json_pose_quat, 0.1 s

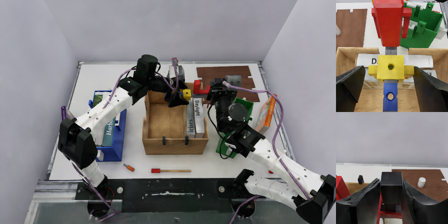R 311 -173 359, 99 1 13, 1 -100 1, 26. L 314 -62 285, 2 -96 -26, -100 -2 -1, 73. Camera -162 15 944, 51 -1 -86, -1 -100 0
{"right": {"position": [0.311, -0.173, 0.359], "rotation": [0.001, 0.658, 0.008, 0.753], "gripper": 0.026}, "left": {"position": [0.314, -0.062, 0.285], "rotation": [0.423, 0.566, -0.558, 0.435], "gripper": 0.073}}

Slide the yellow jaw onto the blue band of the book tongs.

{"right": {"position": [0.311, -0.173, 0.358], "rotation": [0.002, 0.659, 0.008, 0.752], "gripper": 0.000}, "left": {"position": [0.312, -0.061, 0.282], "rotation": [0.427, 0.566, -0.558, 0.430], "gripper": 0.067}}
